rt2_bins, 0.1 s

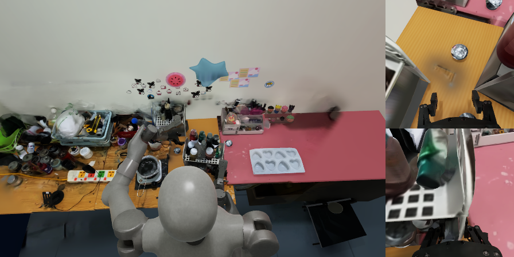R 383 -145 77, 85 -13 -50, -15 -99 0, 26. L 570 85 99, 30 -63 -72, -90 -43 0, 58. Camera -87 -15 1191, 56 2 -83, 0 -100 -3

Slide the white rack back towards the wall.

0 129 128 128 129 127 128 255 128 128 128 128 128 128 45
